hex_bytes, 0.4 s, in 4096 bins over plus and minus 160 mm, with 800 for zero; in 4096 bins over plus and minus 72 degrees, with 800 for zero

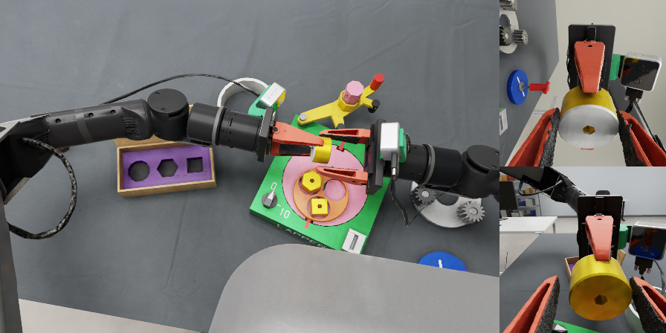R 121 581 215, -99 0 15, 15 0 99, 53. L 97 578 221, 97 1 -22, 1 -100 0, 41. Camera 787, 0 95 32, 100 0 0

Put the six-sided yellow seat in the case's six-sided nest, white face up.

8028556AB88B7E778472485280A7147FE7F1813B91
